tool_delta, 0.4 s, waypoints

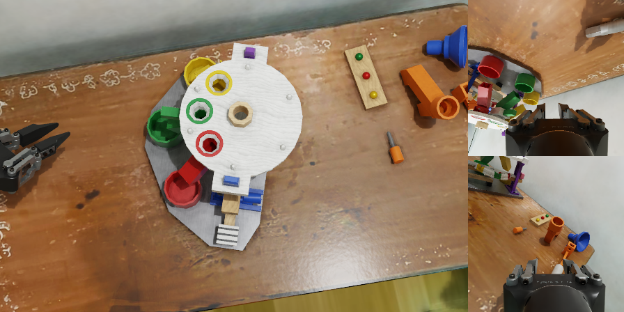R 372 805 161, -50 45 74, 61 -43 67, 44. L -258 738 208, 56 61 56, -79 17 60, 22. Camera 864, -2 97 23, 100 2 0

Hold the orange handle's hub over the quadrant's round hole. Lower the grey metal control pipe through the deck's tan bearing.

R483503491492494534501 L511519489514513529499
